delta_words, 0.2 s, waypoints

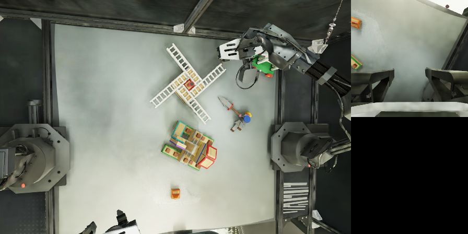R 367 691 202, 2 100 -2, 98 -1 20, 30. L -47 507 -267, 0 100 -4, -94 -2 -33, 53. Camera 711, 24 97 -4, 97 -24 0

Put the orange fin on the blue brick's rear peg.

R left 11 up 48 near 17 tipnear 6 cw 3 tipleft 2 close 30 L right 75 down 10 near 22 ccw 22 open 1
